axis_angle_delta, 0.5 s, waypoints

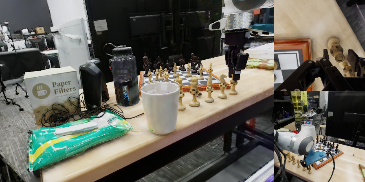R 303 -40 71, -1 0 -100, -81 58 1, 40. Camera -72 584 266, 83 -46 -33, -51 -85 -9

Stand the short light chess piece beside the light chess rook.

position: 6.5 4.2 7.7; rotation: 0.01 -0.05 -1.00 13.1; gripper: 3.9
